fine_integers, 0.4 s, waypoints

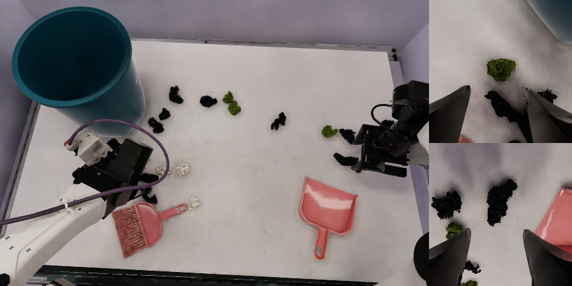R 377 -375 69, -2 -14 -99, -98 19 0, 64. L 310 280 50, 46 58 -67, 77 -64 -2, 68. Camera 147 2 763, 34 1 -94, 4 -100 1
37701,-37457,6896,19361,-23362,1394,6415,31002,27968,4995,-23411,-10852,-10248,6832

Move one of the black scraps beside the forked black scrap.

37236,-38187,1264,19398,-23343,1336,6384,33310,30180,1568,-23615,-10765,-10335,6832
